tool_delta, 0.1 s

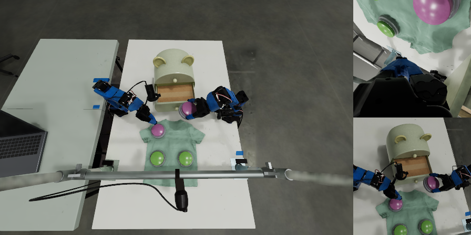R 57 452 177, -67 70 -23, -1 -31 -95, 75. L -99 526 173, 68 62 -39, 3 51 86, 0. Camera 671, 1 94 33, 100 -1 0

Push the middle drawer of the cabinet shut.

R519521519497507494469 L500500500
